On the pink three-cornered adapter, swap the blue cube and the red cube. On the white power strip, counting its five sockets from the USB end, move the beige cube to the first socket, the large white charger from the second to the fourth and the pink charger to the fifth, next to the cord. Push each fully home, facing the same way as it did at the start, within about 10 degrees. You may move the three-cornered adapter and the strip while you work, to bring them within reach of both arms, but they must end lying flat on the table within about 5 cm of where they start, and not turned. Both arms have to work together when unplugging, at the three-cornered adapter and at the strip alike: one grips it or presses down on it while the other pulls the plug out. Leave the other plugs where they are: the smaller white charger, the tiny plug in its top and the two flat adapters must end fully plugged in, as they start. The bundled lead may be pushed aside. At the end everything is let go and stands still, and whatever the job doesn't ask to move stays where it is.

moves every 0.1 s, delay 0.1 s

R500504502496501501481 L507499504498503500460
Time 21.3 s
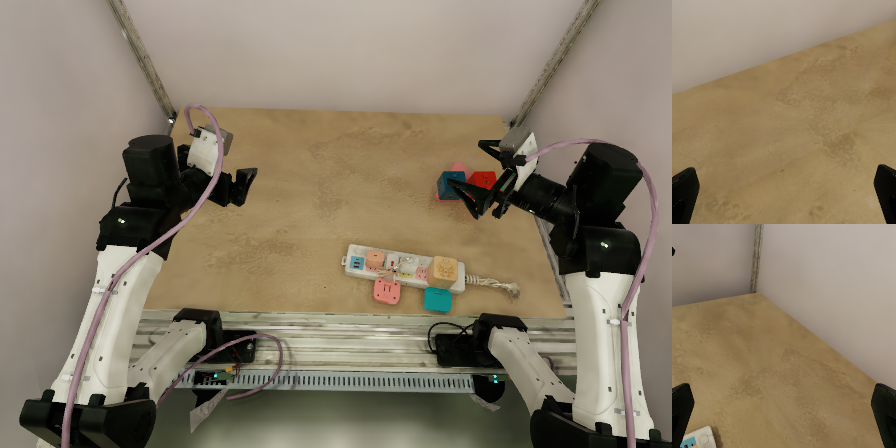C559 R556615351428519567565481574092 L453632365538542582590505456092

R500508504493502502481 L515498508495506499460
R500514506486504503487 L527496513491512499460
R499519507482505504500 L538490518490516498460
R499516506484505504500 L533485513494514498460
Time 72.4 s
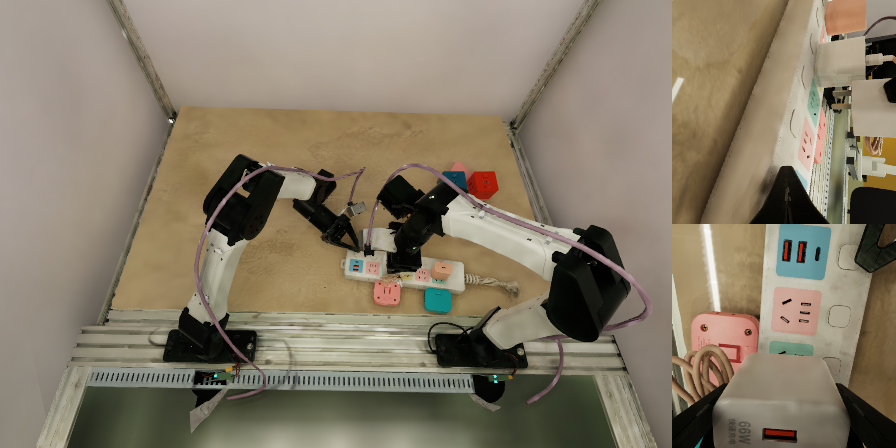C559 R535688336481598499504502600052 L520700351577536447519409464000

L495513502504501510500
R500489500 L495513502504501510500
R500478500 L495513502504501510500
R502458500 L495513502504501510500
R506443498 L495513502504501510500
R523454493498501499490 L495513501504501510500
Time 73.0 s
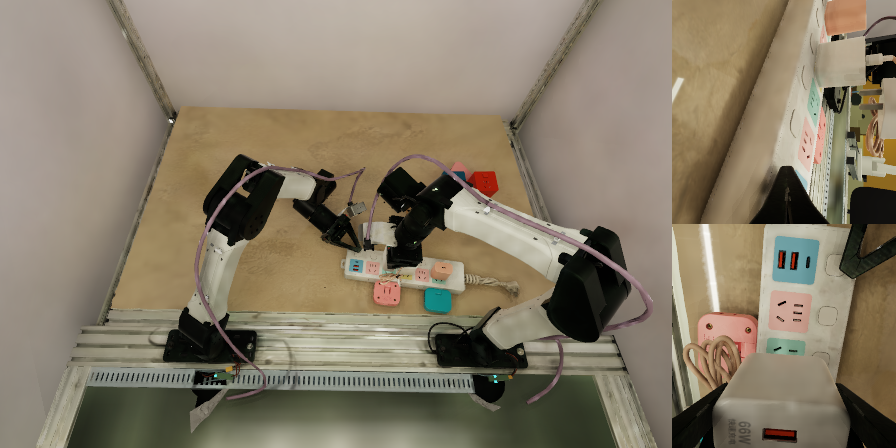C559 R534681337480598500504501600052 L520700351577536447519409464000

R540471489496502498490 L495513501504501510500
R553491485494502496490 L495513502504501510500
R556505485493502496490 L495513502504501510500
R552515483493500497490 L495513502504501510500
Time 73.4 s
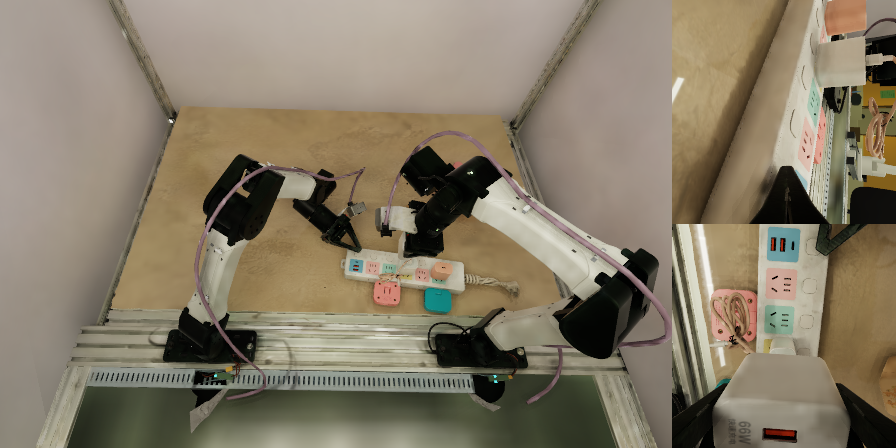C559 R543668337479598504508498600052 L520700351577536447519409464000

R544520483492498498490 L495513501504501510500
R528529486493497499490 L495513502504501510500
R513535490495495501490 L495513502504501510500
R504537492495495502490 L495513501504501510500
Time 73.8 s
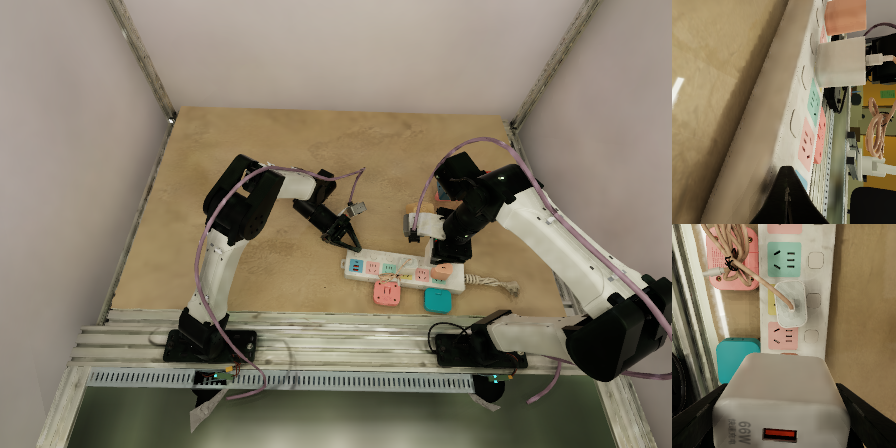C559 R556672334483599500512502599052 L520700351577536447519409464000

R499534498498496503490 L495513502504501510500
R496527503500498504490 L495513502504501510500
R496525503500499504490 L495513502504501510500
R496522502500499504490 L495513502504501510500
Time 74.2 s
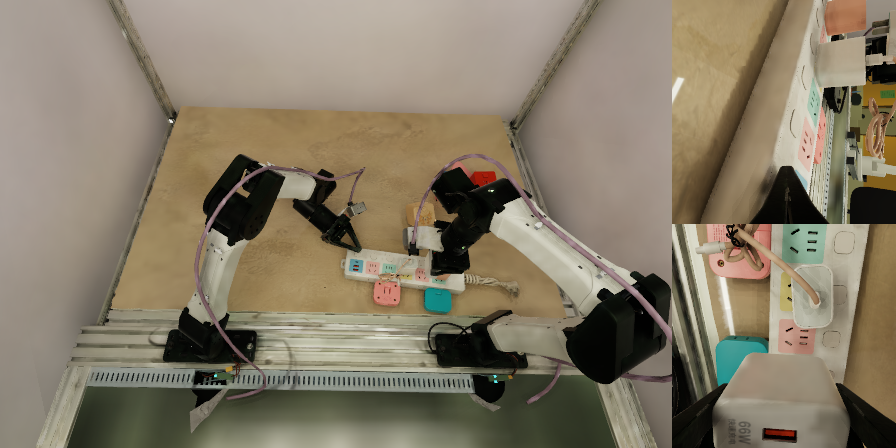C559 R558681332484599497509504600052 L520700351577536447519409464000

R497520501499499503490 L495513502504501510500
R497518501499499503490 L495513501504501510500
R497515500499499503490 L495513501504501510500
R498515499498499503490 L495513502504501510500
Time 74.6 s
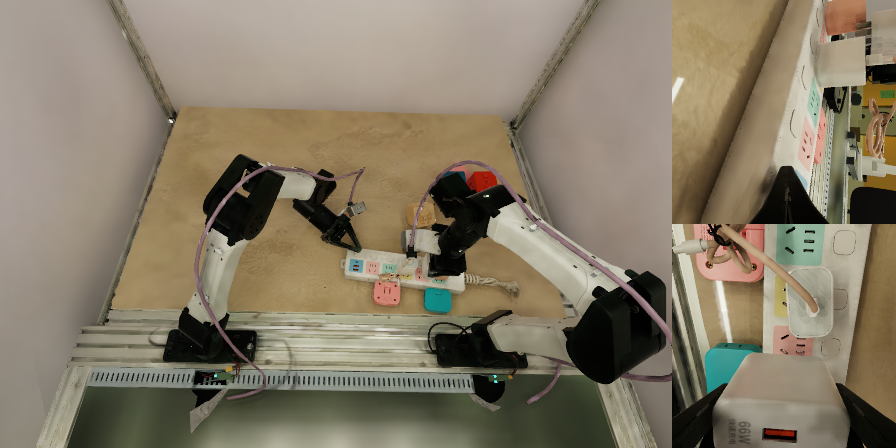C559 R557684333483599498509503600052 L520700351577536447519409464000

R498516498498499502490 L495513502504501510500
R499516498497499502490 L495513501504501510500
R499517498497499502490 L495513502504501510500
R499515498497499502490 L495513502504501510500
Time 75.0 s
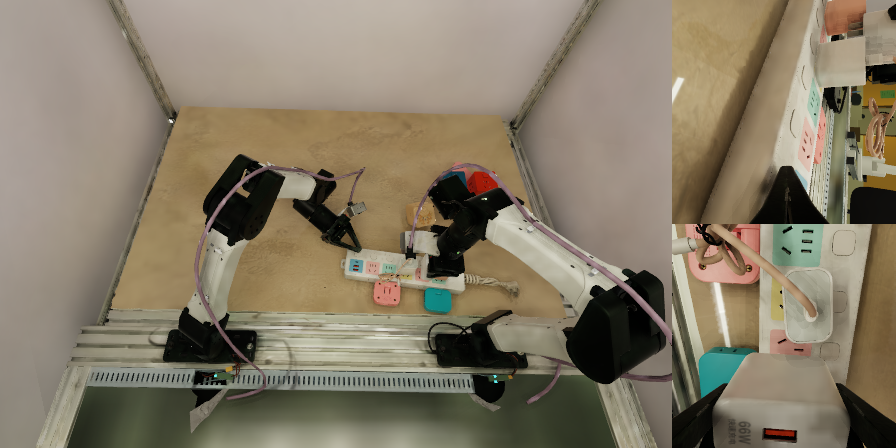C559 R557686333483599499509502600052 L520700351577536447519409464000

R499513497497499502490 L495513502504501510500
R499512497497499502490 L495513502504501510500
R499511497497499502490 L495513502504501510500
R499511496496499502490 L495513502504501510500
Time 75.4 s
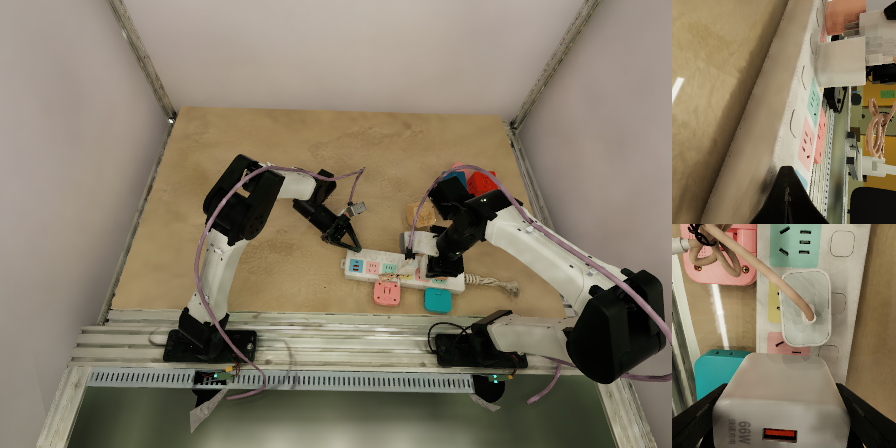C559 R557687333482598500509502600052 L520700351577536447519409464000

R500511496496499502490 L495513502504501510500
R500509496496499501490 L495513502504501510500
R500506498 L495513502504501510500
R499502500 L495513502504501510500
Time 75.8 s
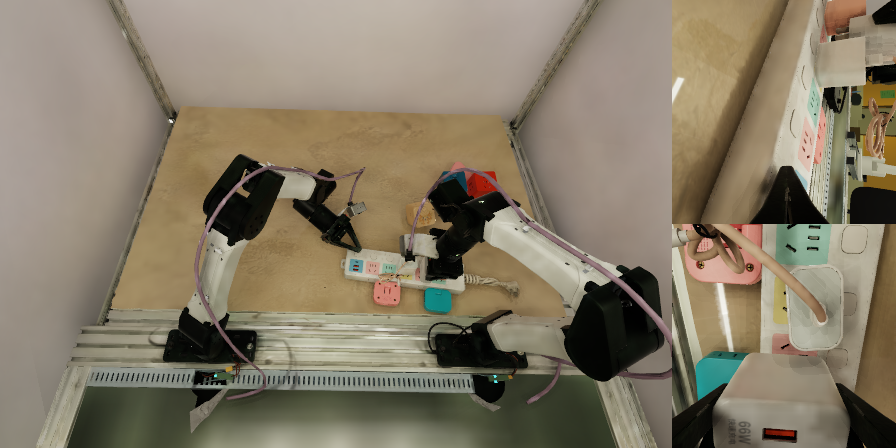C559 R557689333482598497508505600052 L520700351577536447519409464000

L495513502504501510500
L495513502504501510500
L495513501504501510500
L495513501504501510500
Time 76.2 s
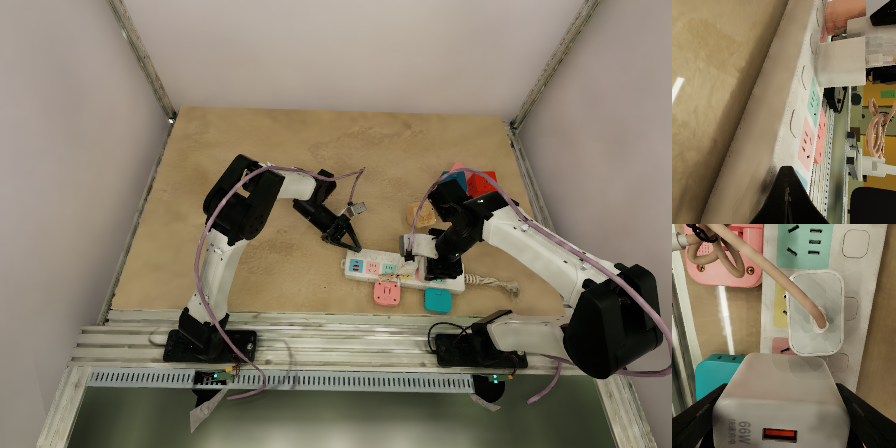C559 R557690333481598497507505600052 L520700351577536447519409464000

R500502499 L495513502504501510500
R500504499 L495513502504501510500
R500506499 L495513502504501510500
R499507499 L495513501504501510500
R499504500 L495513502504501510500
R499502500 L495513502504501510500
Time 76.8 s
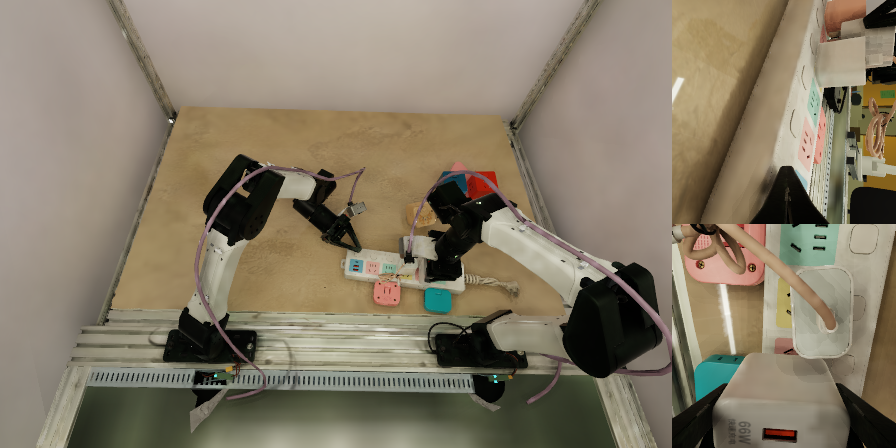C559 R557691332481598496507506600052 L520700351577536447519409464000

L495513502504501510500
L495513501504501510500
L495513502504501510500
L495513502504501510500
L495513502504501510500
L495513502504501510500
L495513502504501510500
L495513501504501510500
L495513501504501510500
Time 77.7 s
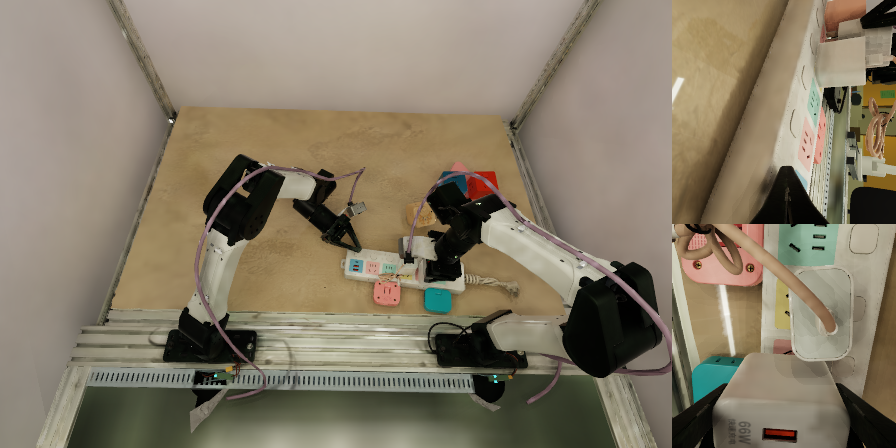C559 R557692332481598496508506600052 L520700351577536447519409464000

L495513502504501510500
L495513502504501510500
R500501501 L495513502504501510500
R500502501 L495513502504501510500
R500503501 L495513501504501510500
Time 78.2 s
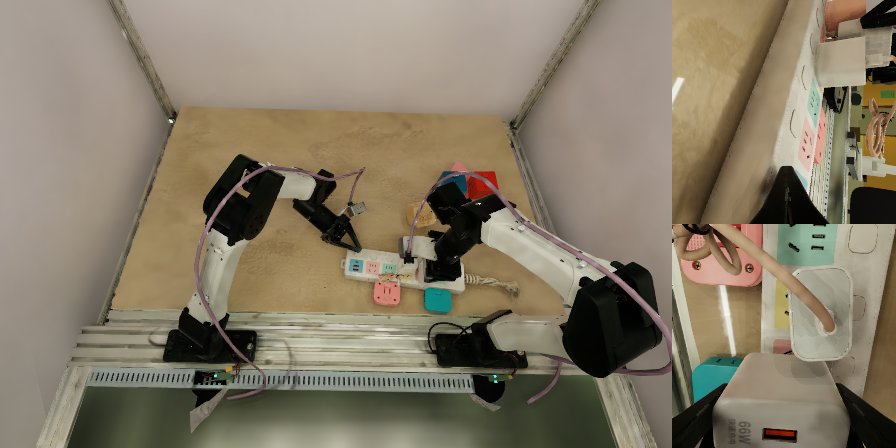C559 R557692332481598496508506599052 L520700351577536447519409464000

R500504500 L495513501504501510500
R500504501 L495513502504501510500
R500505501 L495513502504501510500
R500507500 L495513501504501510500
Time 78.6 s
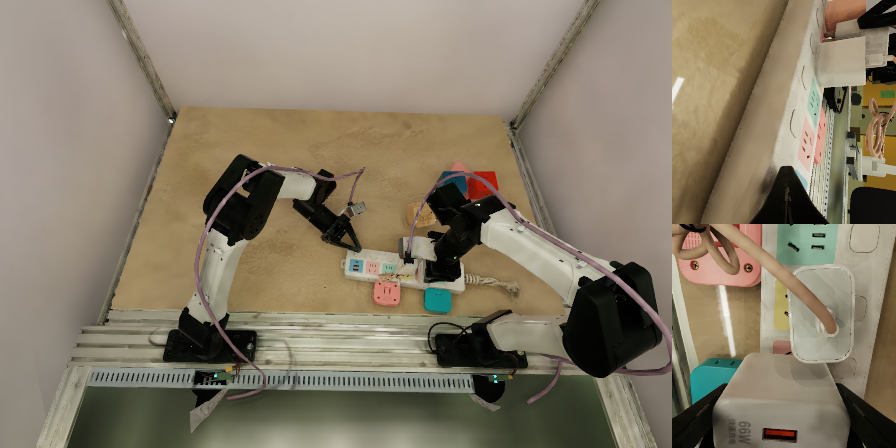C559 R557692332481598496508505599052 L520700351577536447519409464000

R500509500 L495513501504501510500
R499512500501500500490 L495513502504501510500
R499515500 L495513502504501510500
R499517500501499499490 L495513501504501510500
R499511501 L495513502504501510500
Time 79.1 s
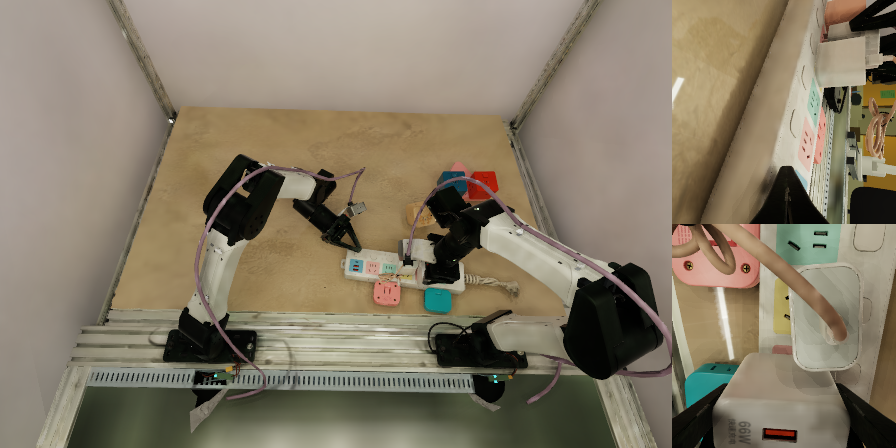C559 R557695332480598497509504600052 L520700351577536447519409464000

R500510500 L495513502504501510500
R500509500 L495513502504501510500
R500506500 L495513502504501510500
R500505500 L495513502504501510500
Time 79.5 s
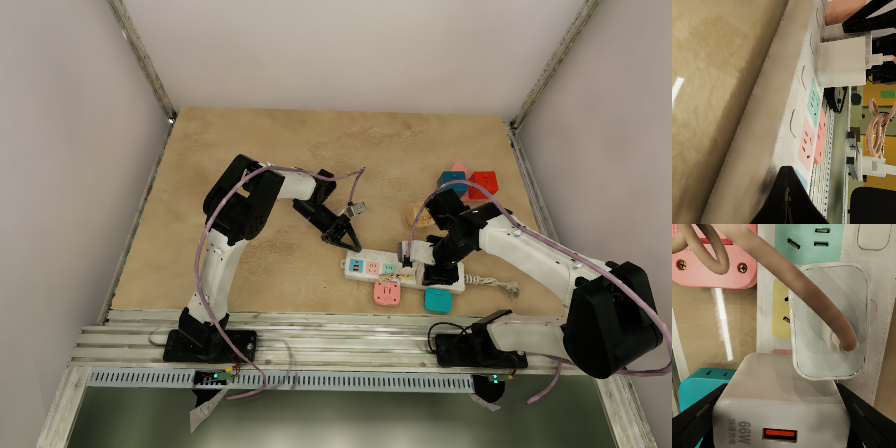C559 R557696332480598498509504600052 L520700351577536447519409464000

R500505500 L495513501504501510500
R500505500 L495513501504501510500
R500505500 L495513502504501510500
R500505500 L495513502504501510500
R500505500 L495513502504501510500
R500505500 L495513502504501510500
R500505500 L495513502504501510500
R500505500 L495513502504501510500
R500505500 L495513501504501510500
R500505500 L495513502504501509500
R500503500500500499514 L498505503504501510500
R500500500500500500511 L500496505504501510500
R500501500500500500510 L501489510504501510500
R500500500 L501481514504500508500
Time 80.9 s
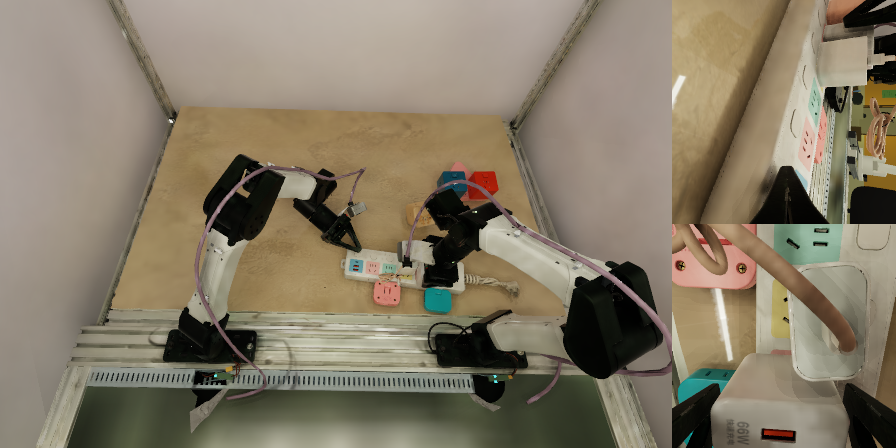C559 R557696332480598498509504600063 L520700351576538447521409464000

R500489500 L498478523503496506500
R500477500 L496477531502492504500
R500462500 L493473542501486502500
R499450502 L491469552500481501500
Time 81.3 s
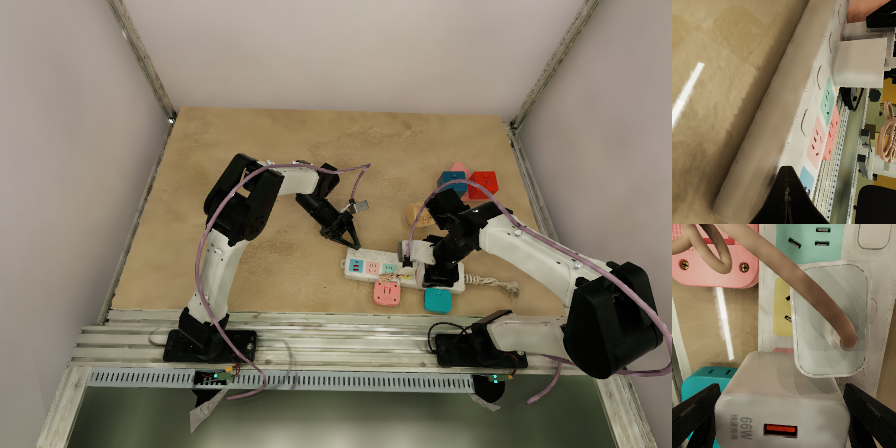C559 R557694332480598498509504599063 L518701354571547448530413462000

R500450500 L492466552500481500500
R503461499500504501500 L495460554501480498500
R506471500501508503500 L498454556502481496500
R506477503502511504500 L499452555503481496500
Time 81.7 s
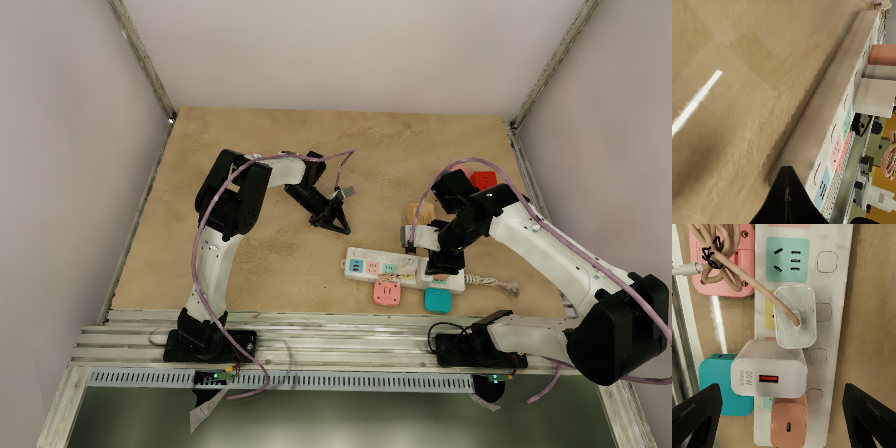C559 R556682334478598501510501600063 L512701366574553459544415470000

R505481510505514507500 L497449558503480495500
R503485516507516510500 L496449558503480496500
R501489515506515510500 L498450549503483495500
R500493519508516511500 L500450544504485494500
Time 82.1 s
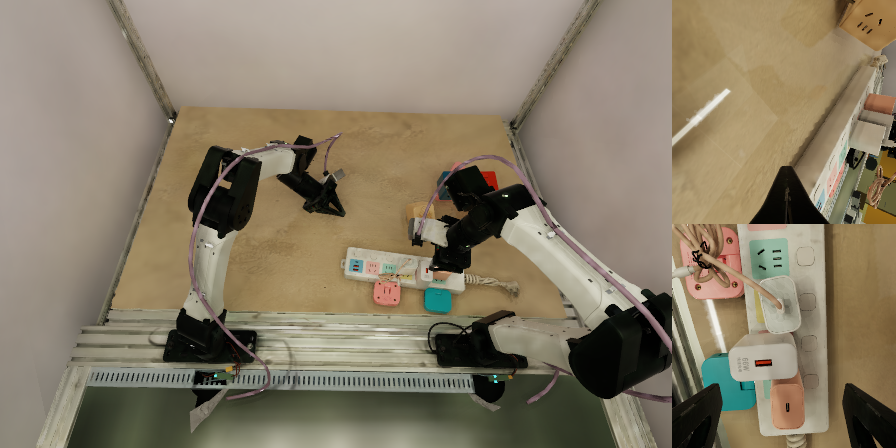C559 R558678336474596508523498597063 L509699379578557472553418479000

R499497520509518512500 L501453537504487494500
R501498524510521513500 L504455529504491493500
R501496528512523515500 L506455524506494492500
R500494531513523515500 L507456519506497491500
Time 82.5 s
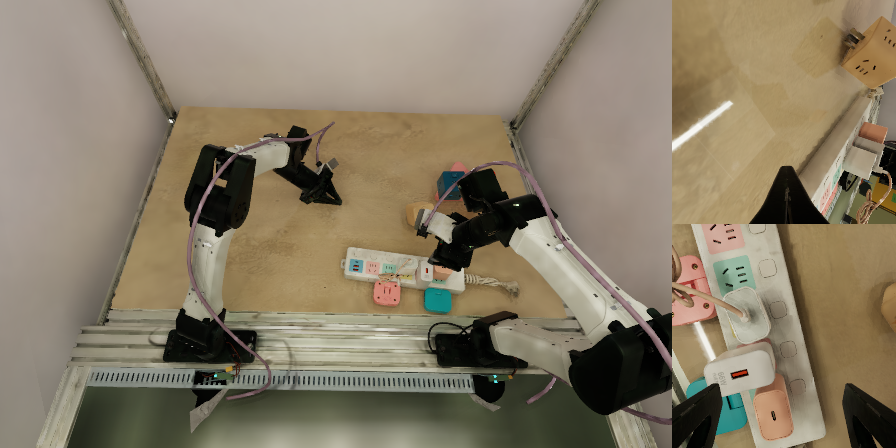C559 R559678339469593518538495593063 L507697385578559479557419486000

R500494532514523516500 L507458515506498491500
R500494532514523516500 L507458514506498491500
R501494533515524516500 L507459513506498491500
R501494535515524516500 L506461511506499491500
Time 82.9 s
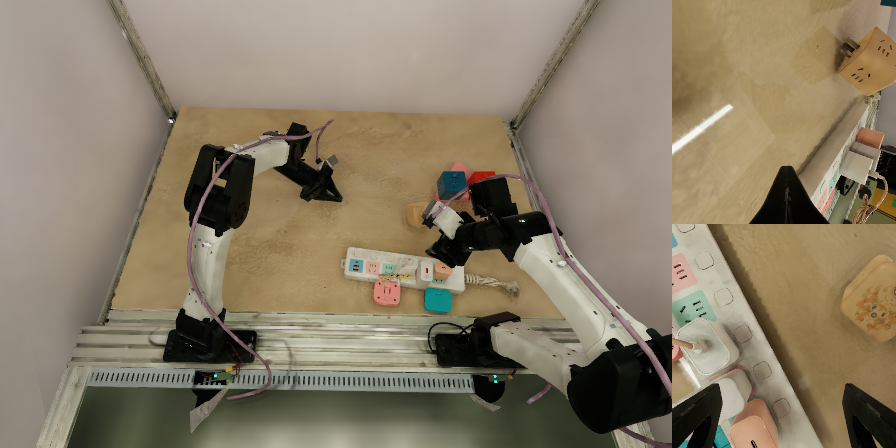C559 R560680346464586536560492579063 L507696387579559482557419486000

R501495536516524515500 L506466508505500491500
R503498537516525515500 L505477504503500493500
R506500538517526514500 L503492499500501496500
R507503539518526514500 L501503497
